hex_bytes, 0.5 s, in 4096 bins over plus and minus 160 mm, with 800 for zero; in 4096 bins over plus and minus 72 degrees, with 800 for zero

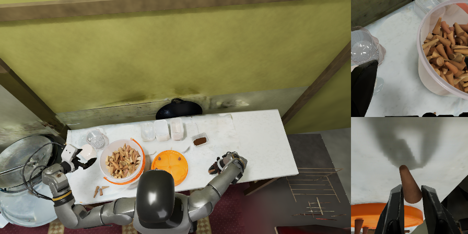R 189 1084 304, -52 85 -12, 19 -2 -98, 17. L -396 848 313, 41 59 69, 88 -5 -48, 82. Camera 1114, 0 86 52, 100 0 0

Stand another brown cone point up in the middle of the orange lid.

7EB7FF7D57FC7FA802D40800800800800800800000
